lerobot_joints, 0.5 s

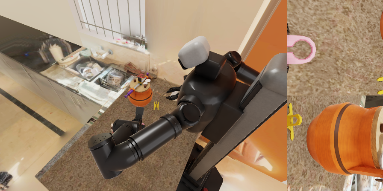R joints 57 -27 -4 -147 -10 22 12, 280 -158 100, 75 44 -50, 51 -86 1, 55. L joints 62 104 21 -139 67 27 11, 265 182 45, 25 -44 -86, -86 -50 1, 43. Camera -93 565 987, 43 -50 -75, -76 -65 0
{"right_j1.pos": 56.6, "right_j2.pos": -26.6, "right_j3.pos": -4.0, "right_j4.pos": -146.8, "right_j5.pos": -9.9, "right_j6.pos": 21.9, "right_j7.pos": 12.5, "right_grip.pos": 60, "left_j1.pos": 62.1, "left_j2.pos": 103.7, "left_j3.pos": 21.3, "left_j4.pos": -138.9, "left_j5.pos": 66.8, "left_j6.pos": 27.0, "left_j7.pos": 10.5, "left_grip.pos": 46}

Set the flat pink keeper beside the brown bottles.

{"right_j1.pos": 42.9, "right_j2.pos": -28.6, "right_j3.pos": 8.9, "right_j4.pos": -151.7, "right_j5.pos": -7.4, "right_j6.pos": 45.4, "right_j7.pos": 8.5, "right_grip.pos": 60, "left_j1.pos": 60.1, "left_j2.pos": 96.5, "left_j3.pos": 17.0, "left_j4.pos": -132.9, "left_j5.pos": 60.4, "left_j6.pos": 25.4, "left_j7.pos": 5.1, "left_grip.pos": 0}
